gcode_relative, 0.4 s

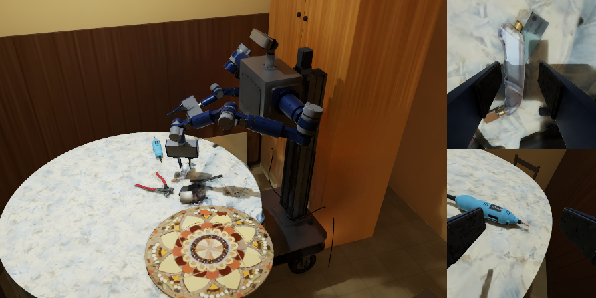R 383 -401 129, 92 -2 -38, 11 -95 30, 86. L 404 -74 51, -13 -23 -96, -91 42 2, 42. Camera 789 1534 1275, -29 -77 -56, -94 35 0

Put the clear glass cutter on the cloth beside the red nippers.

T2 G91 G1 X-14.3 Y24.7 Z63.2 A0.0 B-0.2 C0.0 S42.1
